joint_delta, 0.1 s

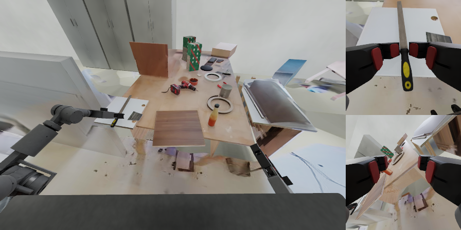R joints 44 -97 90 99 2 26 -141, 466 -499 90, 98 -8 -18, -18 -69 -70, 106. L joints -120 -64 117 -79 -29 55 -11, 836 468 38, 66 -14 -74, -21 -98 0, 4. Torso joints 573. Base. Head 0 46. Camera 138 2 737, 71 0 -71, 0 -100 -1

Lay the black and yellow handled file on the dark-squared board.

L501500500499500500500496 B500500500 E500500
